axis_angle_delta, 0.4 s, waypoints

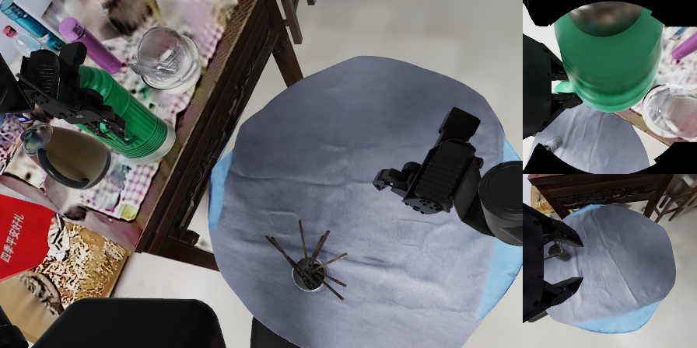R 378 -234 288, 18 23 -96, -43 -86 -29, 75. L 501 421 399, 2 12 -99, 18 -98 -11, 26. Camera 149 -210 1062, 32 33 -89, 10 -95 -31

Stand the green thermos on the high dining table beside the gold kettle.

right position: 0.0 0.0 0.0; rotation: -0.32 -0.15 -0.94 0.1; gripper: 7.5
left position: -0.1 0.2 -0.2; rotation: 0.10 0.10 0.99 0.2; gripper: 5.0
